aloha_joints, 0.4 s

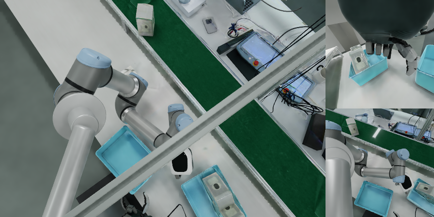R joints -4 -85 130 -194 -117 91, -26 -11 205, 31 95 3, -95 30 7, 96, tips 39 54 200, 47 167 207, 32 113 125, 3 132 142, -23 143 118. L joints -23 -141 -116 59 144 159, 252 14 148, -18 4 -98, -1 -100 -4, 89, tips -29 64 201, -35 168 209, -19 114 125, -3 124 104, 16 127 84. Camera 152 3 1516, 14 23 -96, 86 -51 0
[-0.407, -2.464, -2.023, 1.031, 2.510, 2.780, 0.91, -0.029, 0.064, 0.201, -0.035, 0.168, 0.209, -0.019, 0.114, 0.125, -0.003, 0.124, 0.104, 0.016, 0.127, 0.084, -0.071, -1.477, 2.266, -3.379, -2.036, 1.585, 1.00, 0.039, 0.054, 0.200, 0.047, 0.167, 0.207, 0.032, 0.113, 0.125, 0.003, 0.132, 0.142, -0.023, 0.143, 0.118]

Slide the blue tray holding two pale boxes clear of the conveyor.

[-0.359, -2.664, -1.806, 1.058, 2.389, 2.986, 0.98, -0.028, 0.065, 0.201, -0.035, 0.167, 0.209, -0.019, 0.114, 0.125, -0.003, 0.124, 0.104, 0.016, 0.127, 0.084, -0.071, -1.477, 2.265, -3.379, -2.036, 1.585, 1.00, 0.039, 0.054, 0.200, 0.047, 0.167, 0.207, 0.032, 0.113, 0.125, 0.003, 0.132, 0.142, -0.023, 0.143, 0.118]
